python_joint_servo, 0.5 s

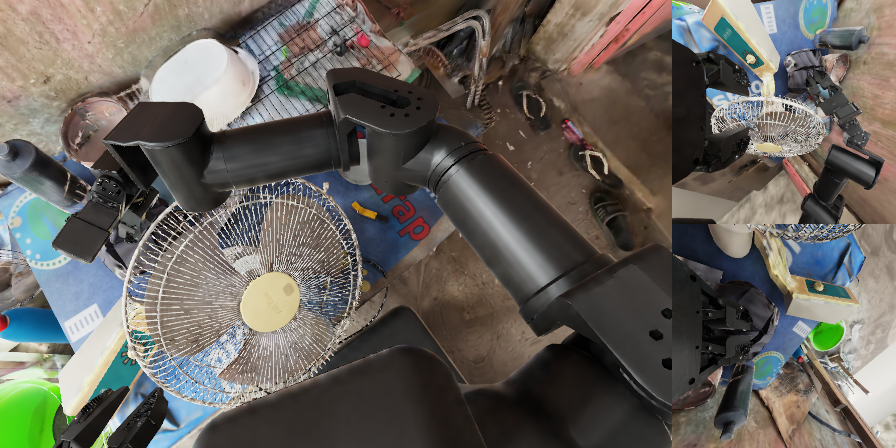R joints -80 -8 85 -75 -5 24 52, 533 176 148, 17 51 -85, 77 47 44, 10. L joints 51 47 66 -149 103 67 -8, 254 223 228, 44 -65 -61, -49 -75 44, 59. Camera 157 -37 793, 24 -17 -95, -57 -82 1
right.servo_j([-1.393, -0.136, 1.483, -1.308, -0.090, 0.426, 0.905])
right.gripper.move(0.010)
left.servo_j([0.889, 0.824, 1.155, -2.595, 1.792, 1.172, -0.139])
left.gripper.move(0.059)

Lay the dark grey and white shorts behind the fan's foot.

right.servo_j([-1.381, -0.126, 1.498, -1.289, -0.082, 0.409, 0.897])
right.gripper.move(0.000)
